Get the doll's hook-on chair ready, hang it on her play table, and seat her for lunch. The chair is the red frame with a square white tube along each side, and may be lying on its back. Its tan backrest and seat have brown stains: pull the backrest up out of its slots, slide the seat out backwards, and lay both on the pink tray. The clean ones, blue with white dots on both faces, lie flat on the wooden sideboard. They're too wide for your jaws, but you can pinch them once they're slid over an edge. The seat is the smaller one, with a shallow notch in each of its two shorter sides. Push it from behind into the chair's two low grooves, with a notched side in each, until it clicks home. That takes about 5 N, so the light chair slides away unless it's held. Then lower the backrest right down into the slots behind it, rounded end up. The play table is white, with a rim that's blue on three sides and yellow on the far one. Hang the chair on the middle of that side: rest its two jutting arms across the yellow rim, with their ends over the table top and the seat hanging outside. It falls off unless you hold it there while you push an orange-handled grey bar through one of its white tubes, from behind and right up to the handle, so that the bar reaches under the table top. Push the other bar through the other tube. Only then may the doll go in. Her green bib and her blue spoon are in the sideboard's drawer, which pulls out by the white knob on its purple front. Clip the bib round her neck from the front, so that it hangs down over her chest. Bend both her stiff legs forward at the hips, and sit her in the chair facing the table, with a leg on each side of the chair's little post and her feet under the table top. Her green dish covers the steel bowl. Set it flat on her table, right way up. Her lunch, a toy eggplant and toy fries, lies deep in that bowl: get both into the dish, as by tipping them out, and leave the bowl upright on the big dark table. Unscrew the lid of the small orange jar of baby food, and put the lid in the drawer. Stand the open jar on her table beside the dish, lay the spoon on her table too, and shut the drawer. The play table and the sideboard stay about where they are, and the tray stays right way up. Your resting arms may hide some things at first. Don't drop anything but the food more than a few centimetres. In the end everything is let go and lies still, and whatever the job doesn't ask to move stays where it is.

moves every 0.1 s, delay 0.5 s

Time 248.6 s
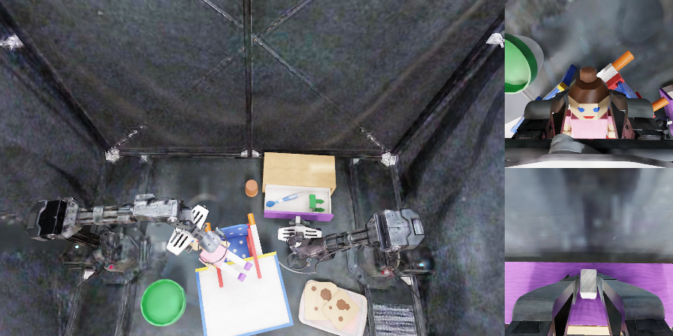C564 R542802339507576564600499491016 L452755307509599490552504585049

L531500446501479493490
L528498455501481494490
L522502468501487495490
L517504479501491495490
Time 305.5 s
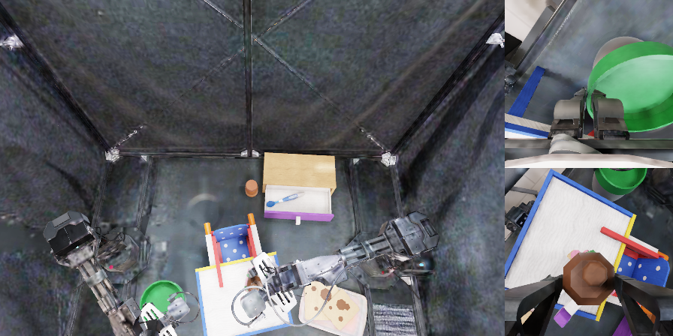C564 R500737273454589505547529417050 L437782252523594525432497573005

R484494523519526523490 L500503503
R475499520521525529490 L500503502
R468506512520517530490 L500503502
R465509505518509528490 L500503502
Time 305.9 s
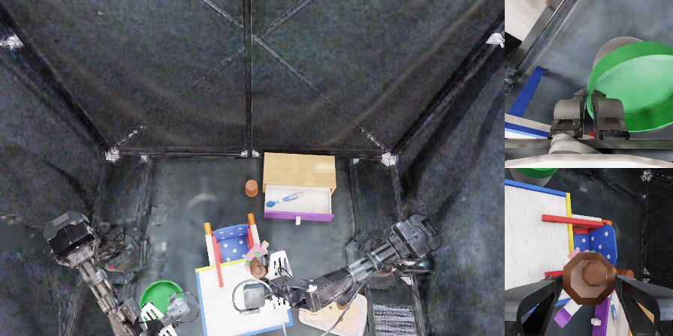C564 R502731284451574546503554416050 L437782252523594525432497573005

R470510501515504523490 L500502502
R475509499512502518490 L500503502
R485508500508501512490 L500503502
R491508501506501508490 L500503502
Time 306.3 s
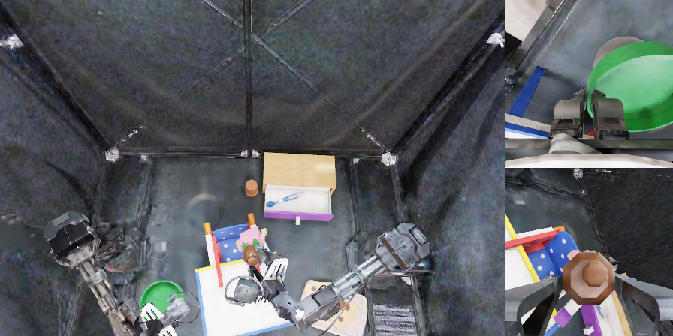C564 R496732292454548575460565435050 L437782252523594525432497573005

R496509501504501505490 L500503503
R497509501503500503490 L500502503
R499506502502500503490 L500503502
R499504502502500503490 L500503503
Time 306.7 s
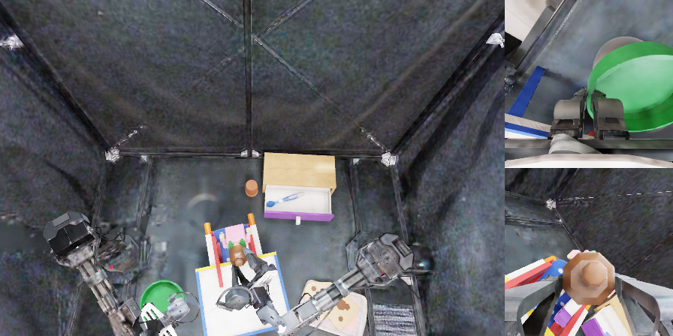C564 R487738293451524584441562448050 L437782252523594525432497573005

R499498502501501503490 L500503502
R498495501502500503490 L500503502
R499493501501500503490 L500503503
R499493501501500503490 L500502502
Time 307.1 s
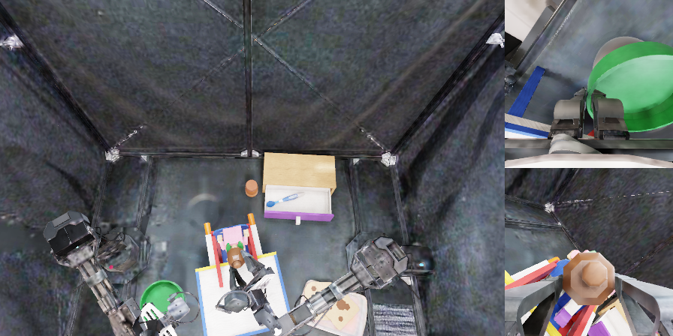C564 R485744293451520585439562450050 L437782252523594525432497573005

R499492502501501503490 L500503502
R499492502501500503490 L500503502
R499491503501501503490 L500502502
R499492502501501503490 L500503502
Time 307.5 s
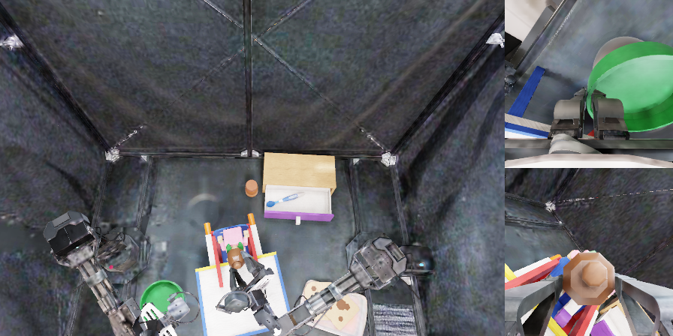C564 R485746293451520585440562450050 L437782252523594525432497573005

R499492502501500503490 L500503502
R499491502501500503490 L500503502
R499492502501501503490 L500502503
R499491502501501503490 L500502502
R499491502501501503490 L500502502
R499491502501501503490 L500503502
R499491502501500503490 L500503502
R499491502501500503490 L500502502
R499491502501500503490 L499503503
R499491502501501503490 L499503503
R499491502501501503490 L500503502
R499491502501501503490 L500503502
R499491502501500503490 L500502502
R499491501501500503490 L500503502
R499491502501500503490 L500502503
R499491502501501503490 L500503502
R499490503501501503490 L500503502
R499491502501501503490 L500502502
R499491502501500503490 L500503502
R499491502501500503490 L499503503
R499490501501500504490 L500503502
R499490502501501503490 L500503502
R499490503501501503490 L500502502
R499490503501501503490 L500503502
R499490502501501503490 L500502502
R499491502501501503490 L500503502
R499491502501500503490 L500502502
R499491502501500503490 L500503502
R498490501501500503490 L500502502
R499491502501501503490 L500503502
R499490502501501503490 L500503502
R499490502501501503490 L500502502
R499490502501501503490 L500503502
R498493502502500504490 L499503503
R497496502502500505490 L500503502
R497497503502500505490 L500503502
R498499503502500505490 L500503502
R498499503503500505490 L500502502
R498497502503500504490 L500502502
R498498502502500504490 L500503502
R498499503502500504490 L500503502
R498498502502500504490 L500502502
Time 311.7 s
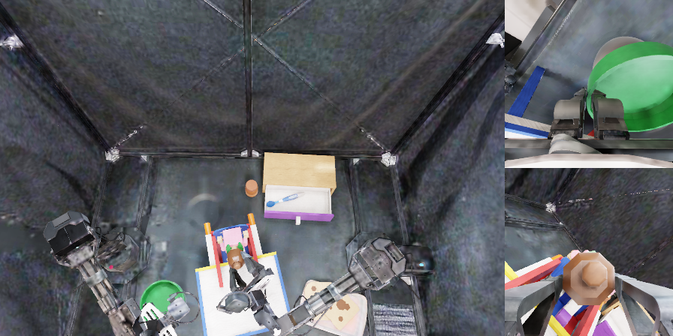C564 R485748293450519585438561450050 L437782252523594525432497573005

R498498502501500503490 L500503502
R498499502501500503490 L500502502
R499499502501500503490 L500502502
R499500502501500503490 L500502502
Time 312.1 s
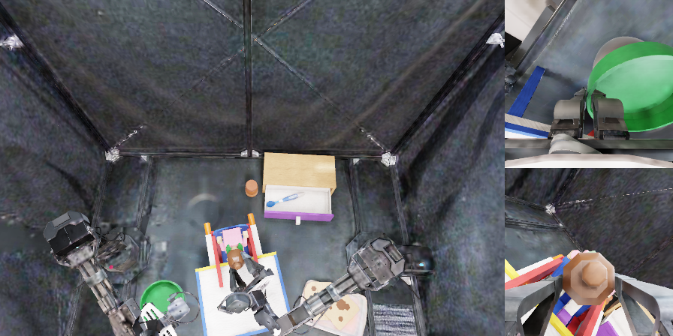C564 R485750293450517585438561451050 L437782252523594525432497573005

R498500502501500503490 L499503503
R498499502 L499503503
R498499502 L500503502
R498500501500500503490 L500503502
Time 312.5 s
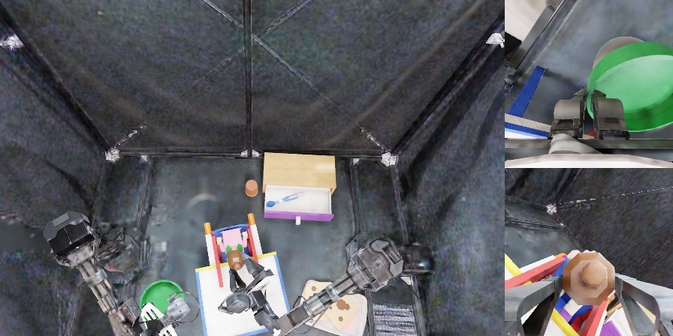C564 R485751293449517584437560451050 L437782252523594525432497573005

R499499502 L500503502
R499498503496500501490 L499503503
R498499504492501500490 L500502502
R498495505493501501490 L500503502
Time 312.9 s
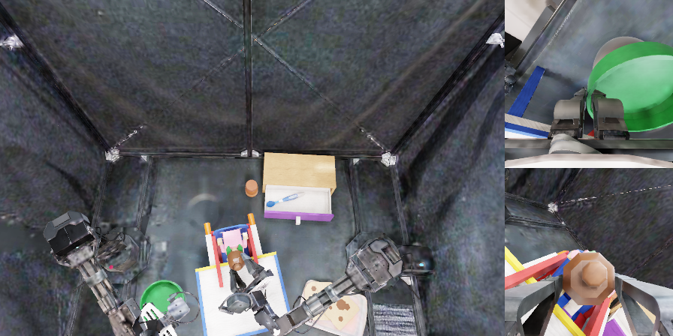C564 R485754293449517584438560450050 L437782252523594525432497573005

R498488505496501503490 L500503502
R499488505498501504490 L499503503
R499489504499501504490 L500503502
R498488503499501504490 L500503502
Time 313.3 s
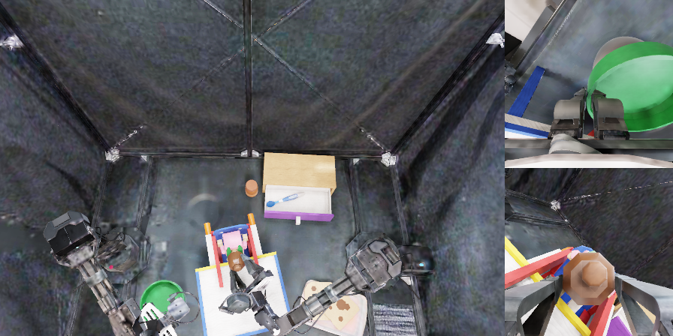C564 R485756292449519584438560449050 L437782252523594525432497573005

R498489504499501503490 L500503502
R498488503499501504490 L500503502
R499488503499501504490 L499503502
R499488503499501504490 L500503502
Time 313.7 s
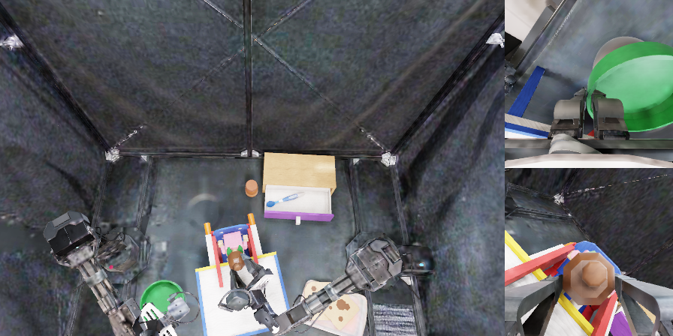C564 R485758293449524583439558446050 L437782252523594525432497573005

R498488503499500504490 L500503502
R498488503499500504490 L500503502
R499488503499501504490 L500502502
R499488503499501504490 L500502502
R499488503499501504490 L500502503
R499489503499501504490 L500503502
R498489503499501504490 L500502502
R499489503499501504490 L500503502
R498489503499501504490 L500502502
R499489503499501504490 L500503502
R499489502499500503490 L500503502
R499489503499501503490 L499503503
R499489503499501504490 L500502502
R499488503499501504490 L500502502
R499488503499501504490 L500502502
R499489503499501503490 L500503502
R498487505495501503490 L500503502
R498485507490501502490 L500503502
R497484507488501502490 L500502502
R497483506487501502490 L500503502
R497483506486500502490 L500502502
R498483506487500502490 L499503503
R497484506486500502490 L500502502
R496485508485501502490 L500503502
R496486508487501502490 L500503502
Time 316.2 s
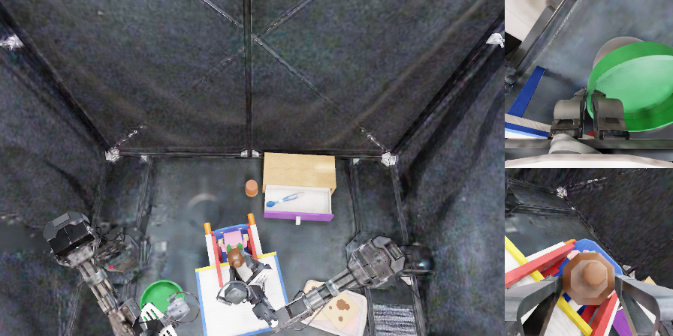C564 R484757295451531581439554442050 L437782252523594525432497573005

R497486508487501502490 L499503503
R497486508486500501490 L500503502
R496486507487500502490 L500503502
R496488507488500502490 L500503502
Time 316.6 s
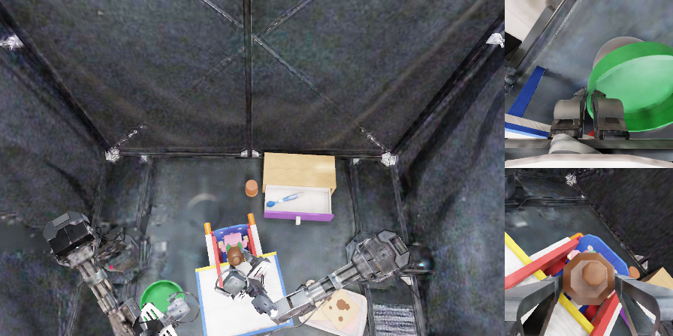C564 R484757296451545575440546434050 L437782252523594525432497573005

R496487507488500502490 L500502502
R496488506489500502490 L500502502
R496487507490500502490 L500503502
R495485511490501503490 L500503502
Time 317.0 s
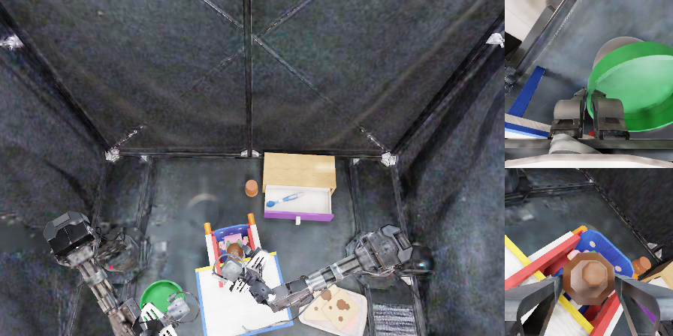C564 R484757299454559566441535427050 L437782252523594525432497573005

R495483512490501503490 L500503502
R495484511490501503490 L500502502
R495484510490501503490 L499503503
R496484509492501503490 L500503502
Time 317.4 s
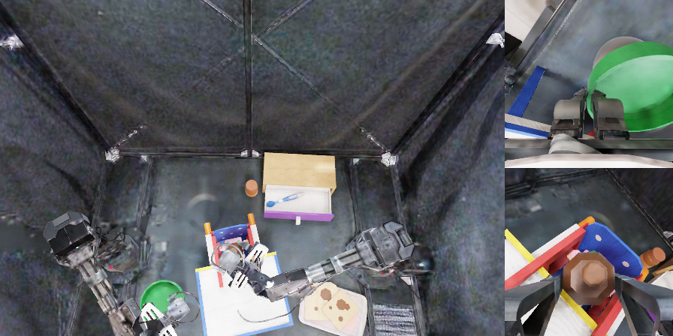C564 R483759299455568558442528423050 L437782252523594525432497573005

R496484510492501504490 L500503502
R495484510491501504490 L500502502
R495484510492500504490 L499503503
R495484510493501503490 L500503502
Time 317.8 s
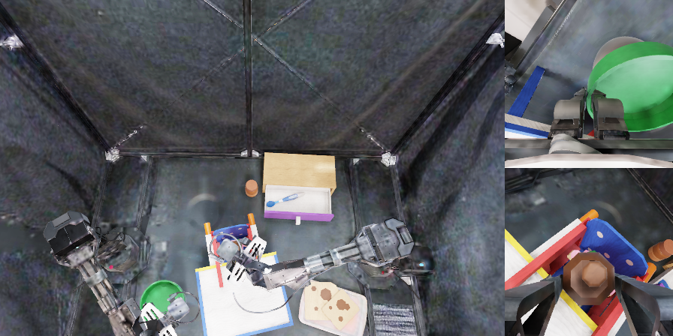C564 R483760301457576548443519420050 L437782252523594525432497573005

R495485510493501503490 L500502502
R495486509494501504490 L500502502
R495488510494501503490 L499503503
R495488510493500503490 L499503503
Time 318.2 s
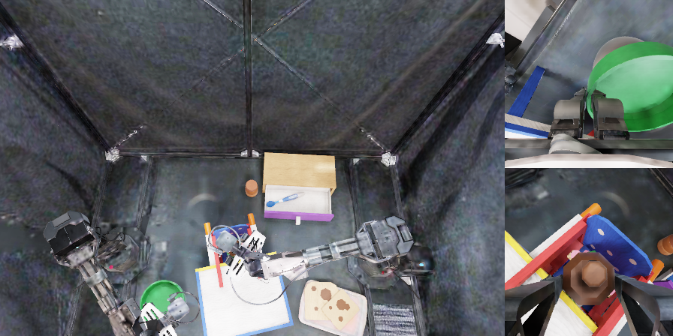C564 R483762303459582540443511419050 L437782252523594525432497573005

R495488509494500503490 L500503502
R495489509495501503490 L500503502
R495490508495501503490 L500502502
R495491507496501503490 L500502502
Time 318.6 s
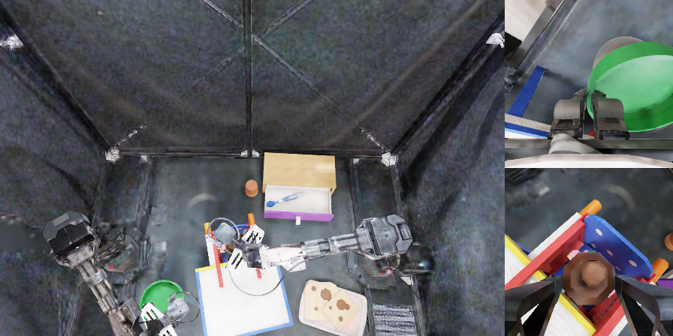C564 R482762305460585533442505418050 L437782252523594525432497573005

R495493508496501503490 L499503503
R495494508497500502490 L500502502
R495495507497500502490 L500502502
R495494506 L500502502
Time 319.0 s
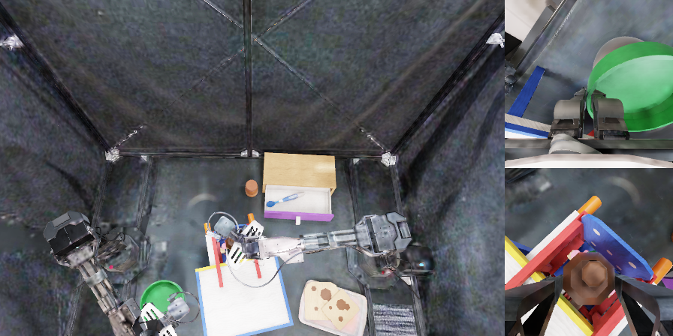C564 R482763307461588527443499418050 L437782252523594525432497573005

R496494506 L499503503
R496494506 L500502502
R496495505 L500503502
R496495505 L500502502
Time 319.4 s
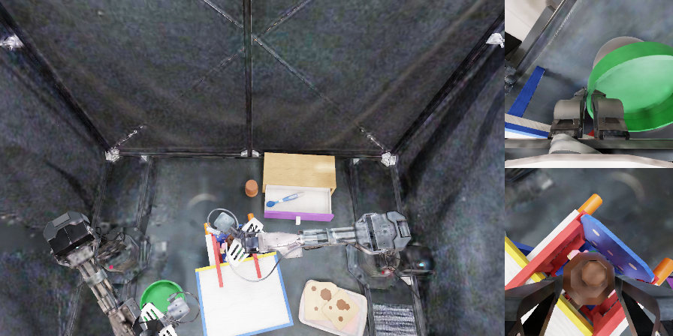C564 R482764307461589522443495418050 L437782252523594525432497573005

R496495505 L500502502
R496495505 L500502502
R496495505 L500502502
R497495504 L499503503
R497495504 L499503503
R497495504 L500503502
R497495504 L500503502
R497495504 L500502502
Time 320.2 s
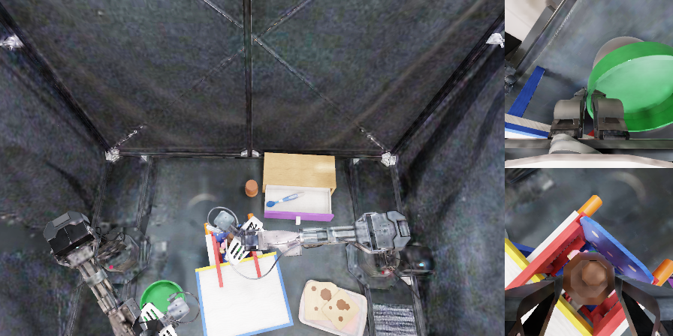C564 R482764308460589521443494418050 L437782252523594525432497573005

R497495504 L500503502
R497496503 L500502502
R497496501 L500503502
R499497501 L499503503
R498496501 L500503502
R499497501 L500503502
R499497500 L500502502
R498497500 L499503503
R498496500 L499503503
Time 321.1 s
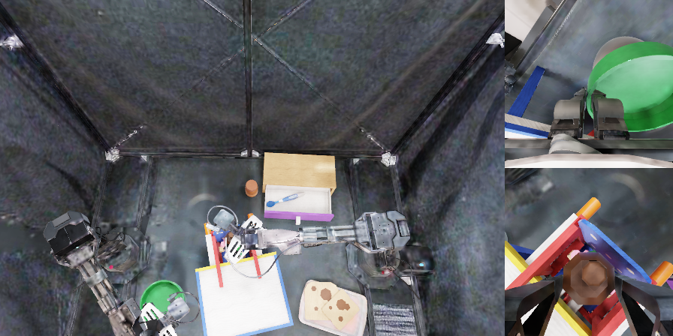C564 R481764309460589521443494418050 L437782252523594525432497573005

R499496500 L500502502
R499497500 L500503502
R499497500 L500502502
R499496500500500501514 L500491502
R499496500500500501508 L500481502
R499497500500500501506 L509465490498502503496
L516454478495506505496
R505488498 L528451470493510506496
R511478495 L535452467494512506496
R515468493 L544462475495516503496
R517462491 L550471484496518501496
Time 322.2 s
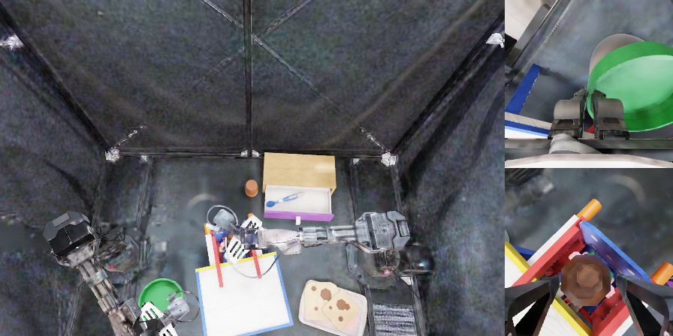C564 R481763309460589521443493418058 L437779253521594527432494573005

R522465498501497498493 L560481495497522497496
R527468507503495495493 L566486502497524495496
R535475528504491490478 L570489505498525492496
R542480546505489486481 L570490507498525491496
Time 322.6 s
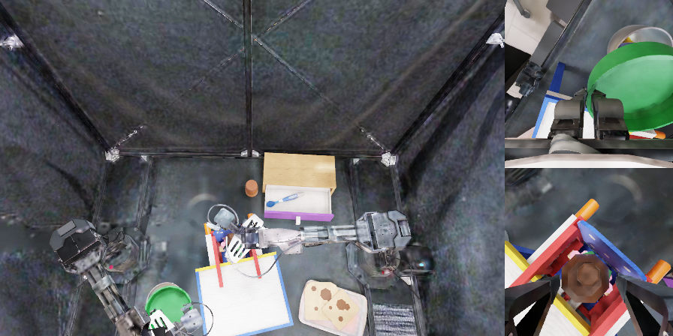C564 R482760309461589521442494419058 L447765243516597520443493582005

R545490557505489484484 L562490505498522492496
R545498556505489483493 L555490504498520492496
R541511547503489485500 L541493502497515493496
R539524541501489486500 L530496499497511494496
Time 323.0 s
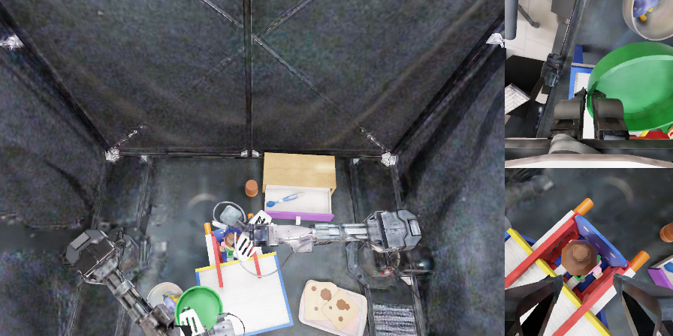C564 R490750309464591521447498415047 L467761242520597513469493595005

R535537537500490487500 L518499497497506495496
R533545535499491488500 L509502495497504496496
R531552532497492489500 L504502495497502497496
R530556532497492490500 L501503496498501498496
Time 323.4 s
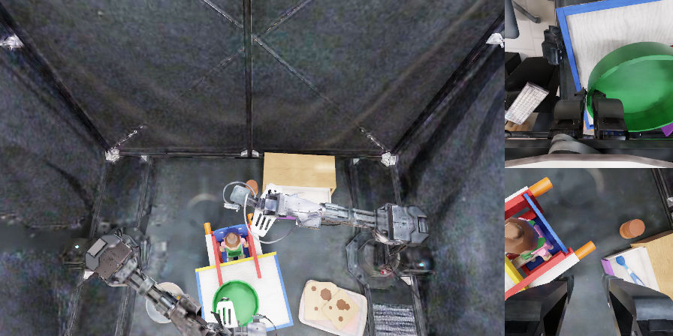C564 R504747329477595523462513409027 L487762245528596507495494600005

R528555529497493491500 L501499498
R526554526497493490500 L501496497
R522546519497494491500 L500494498
R519540515497496492500 L501493498
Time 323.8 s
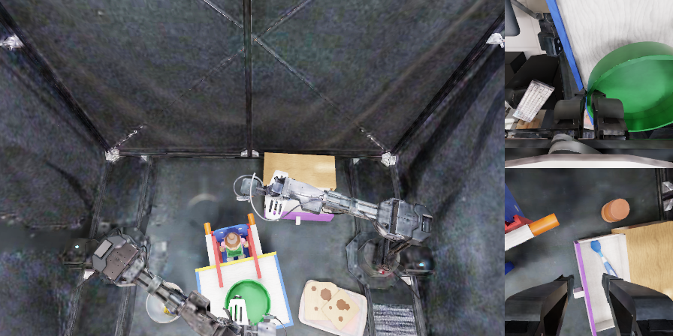C564 R515757341488597522475518405027 L493765245531595504502496600005

R515531510497497494500 L501492497
R512525507497498495500 L501491498
R510520504498498496500 L501491498499501497496
R509518501498498496500 L501491498499501497496
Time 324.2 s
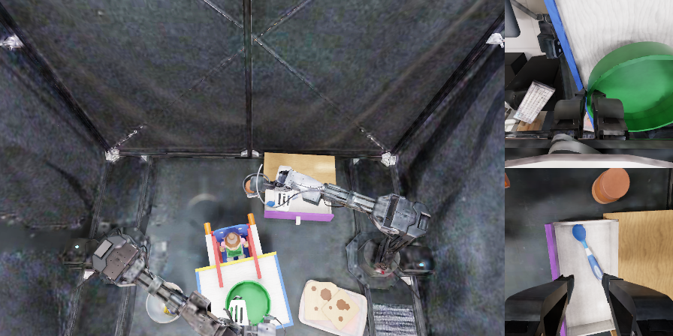C564 R525775354496598519488519402027 L493768245531595503502496600005

R507514498498499497500 L501491498
R507510497498500497500 L501490498498500498496
R505508497498500497500 L501491497
R505507497498500497500 L500491497
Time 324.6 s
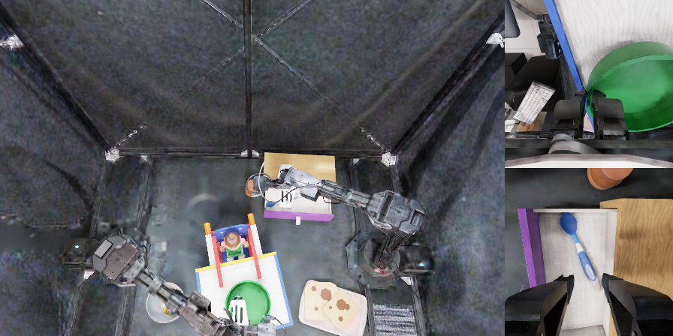C564 R529784359500598518492518402027 L493768245531595503503496600005

R506507496498500497500 L501490497498501497496
R505506497 L501490497498501497496
R504505497 L501490497498501497496
R505506497 L501490498
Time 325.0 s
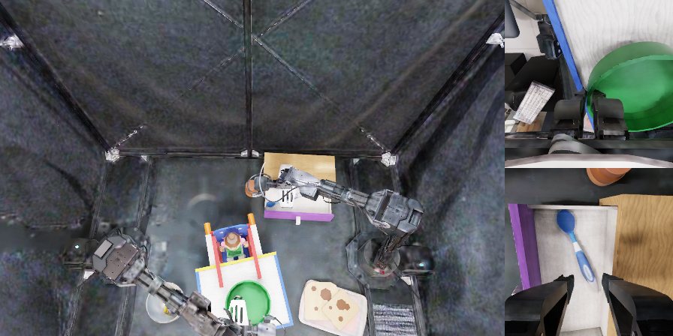C564 R530786360500598518494518402027 L493768245531595503503496600005

R505506497 L501489498
R504506496 L501489498
R504506496 L501489498
R505506497 L501489498
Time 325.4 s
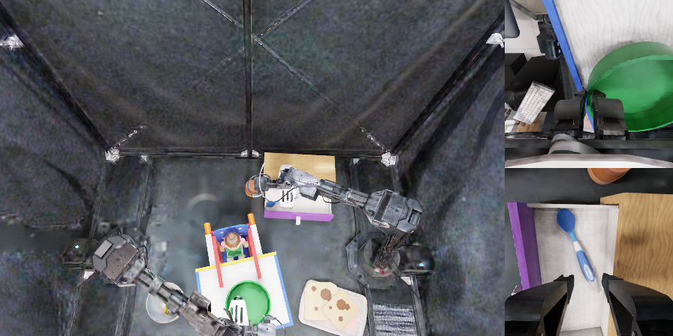C564 R530786360501598517494517402027 L493769245531595503503496600005

R504505497 L500490498
R504506496 L500489498
R504506496 L500490498
R504506496 L500490499
R504506496 L500489498
R504506496 L500491498
R504506496 L500490498
R504505497 L500490498
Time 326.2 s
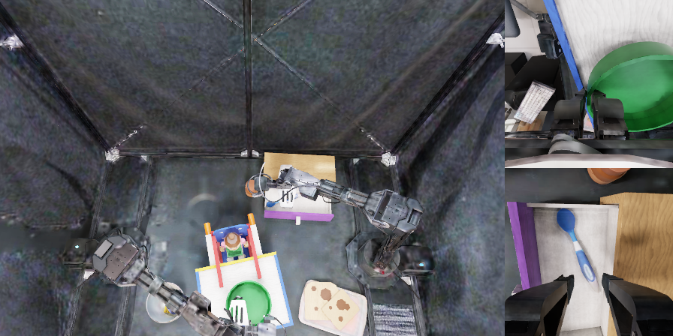C564 R530786360501599517494517402027 L494769244531595503503496600005

R503504498 L500490498
R503504497 L500490498
R502503497 L500490498
R502503498 L500491498
R502502499 L499491499
R502510498 L499495499498500499496
R502517498 L498500498496500499496
R502522498 L498502499495500499496
R502523497 L499501500496500499496
R502523499 L500497501497500499496
R502523499 L500495501
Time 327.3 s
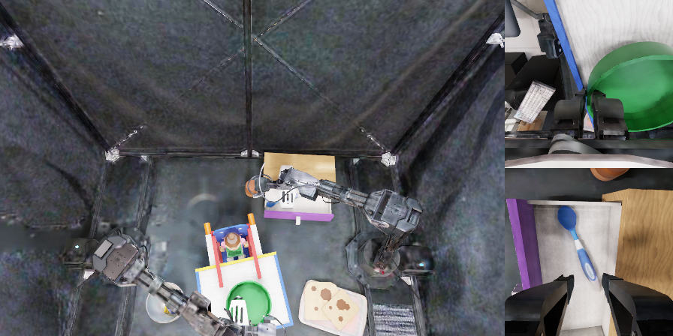C564 R531787359502599516494517402027 L494769244531595502503497600005

R502524498 L500495501
R503523498 L500495501
R502522498 L500496500
R502520498 L499496500
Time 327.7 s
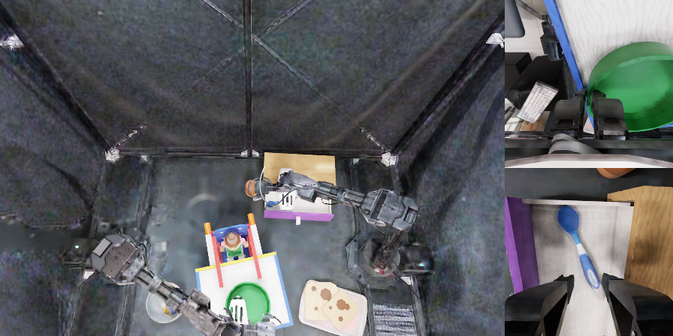C564 R531794359502599516495516401027 L493771244531595499503500600005

R502517498 L499495500
R503514498 L499496500
R502509498 L500495500
R503506498 L500496501
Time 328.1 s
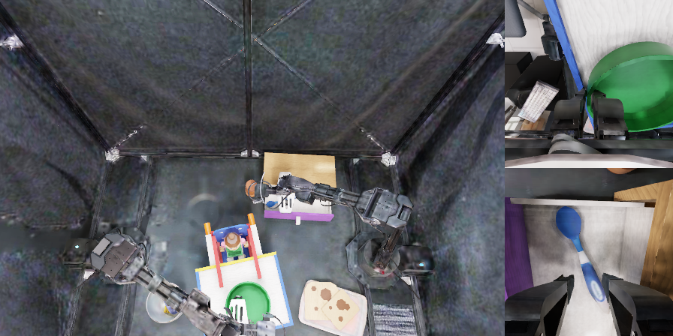C564 R531801359502599516495516401027 L493771244531595498503501600005

R503504498 L500496501
R502504498 L500495500
R502505498 L500496501
R503504498 L500496500
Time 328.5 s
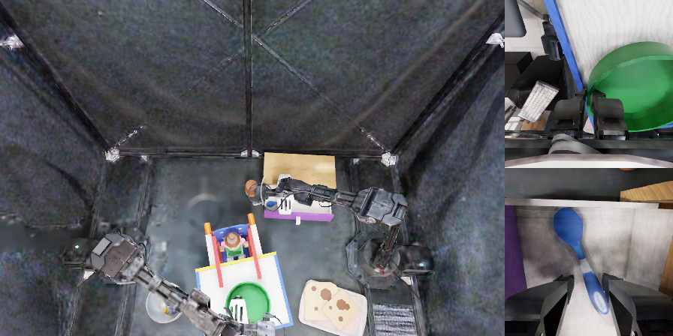C564 R530806359502599516495516402027 L493771244531595498503501600005

R503504498 L500495500
R503504498 L500496500
R503504498 L500496500
R502504498 L500496500
R503505498 L500496500
R502504498 L500497500
R503504498 L500498500
R502504498
R503504498
R503504498
R503505497
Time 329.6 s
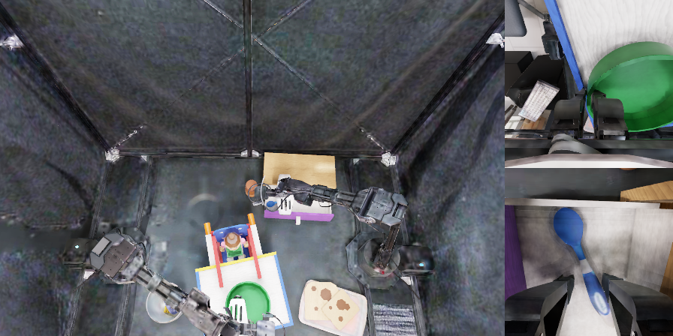C564 R530806359502599516495517402027 L493770244531595498503501600005

R503505497499500499472 L500504500
R503504498499500500472 L500507500
R502504498499500500486 L500506500500500500526
R503503498499500499491 L500502500500500500526
R502503497499500499491 L500502501500499500518
R502503498499500500491 L500502501
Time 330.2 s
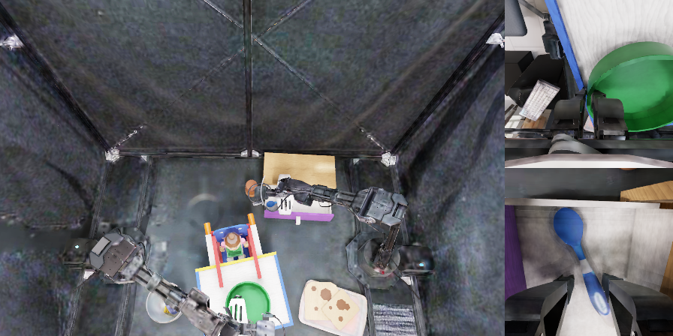C564 R530806359502599516495517402021 L493770244532595497503502600005

R502503497 L500502501
R503504497 L501502500
R502503497 L500502501
R502503497 L500502501
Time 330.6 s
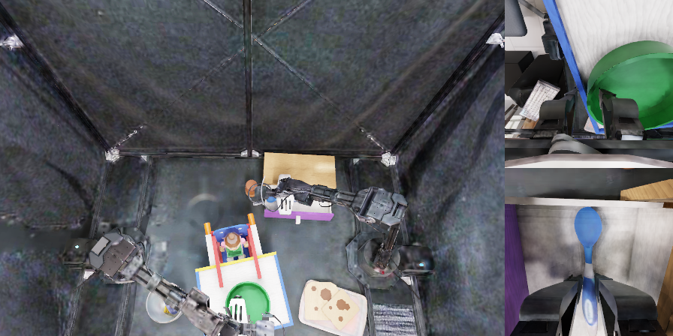C564 R531806359502599516495517402009 L493771244532595497503502600028

R502503497 L500502500
R502503497
R502503497 L501502500
R503503497 L496490501
R502503497 L492476501
R502503497 L489465500
R503503497 L488458498
R503503497 L473458499498492503500
R503503497 L459460500496485507500
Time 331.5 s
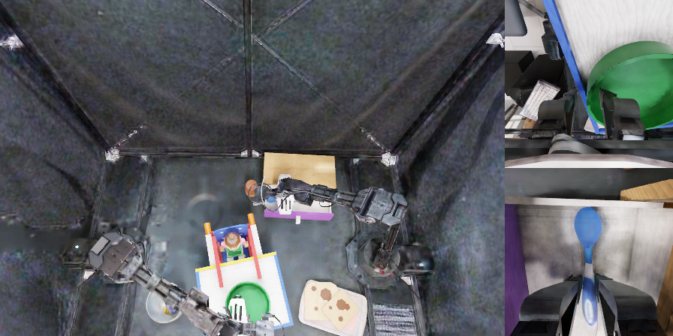C564 R531806359502599516495516402009 L493771244532595497503502600029

R503503497 L443467502494477511505
R503503497 L435474504493472513505
R503503497 L437496505495473513500
R502503497 L443516505497476513500
